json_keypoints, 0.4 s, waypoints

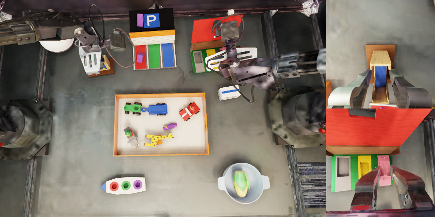R 231 -239 58, 65 -14 -74, 6 -97 23, 20. L 220 212 41, 0 0 -100, 99 13 0, 33. Camera -108 -17 725, 22 1 -98, -4 -100 -2
{"right": {"points": [152.1, -222.6, 147.3, 229.4, -220.2, 53.5, 231.7, -258.7, 62.7]}, "left": {"points": [219.7, 212.7, 160.8, 246.4, 215.5, 40.9, 194.0, 208.9, 40.7]}}

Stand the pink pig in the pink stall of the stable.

{"right": {"points": [152.4, -224.0, 145.8, 230.2, -228.7, 53.5, 231.7, -255.6, 60.3]}, "left": {"points": [219.3, 212.7, 160.6, 246.2, 215.6, 40.7, 193.6, 208.9, 40.4]}}
